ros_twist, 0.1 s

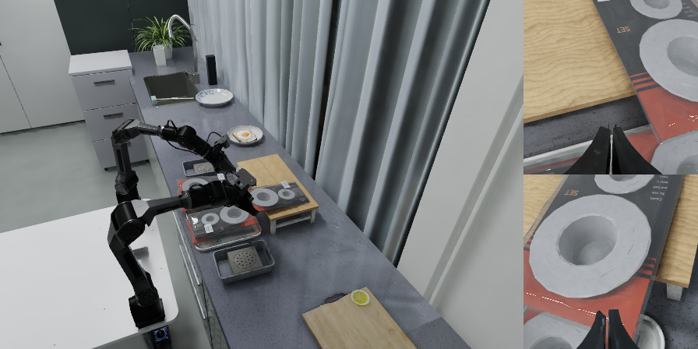R 404 -177 186, 66 40 -63, 35 -91 -21, 0. L 407 15 185, 68 -34 -65, -32 -94 15, 0. Camera 84 -1063 977, 31 75 -59, 92 -38 0

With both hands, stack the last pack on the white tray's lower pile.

right_twist: {linear: {x: 0.072, y: -0.048, z: 0.013}, angular: {x: 0.06, y: -0.02, z: 0.03}}
right_gripper: {position: 0.000}
left_twist: {linear: {x: 0.069, y: -0.062, z: 0.000}, angular: {x: -0.02, y: 0.00, z: -0.02}}
left_gripper: {position: 0.000}
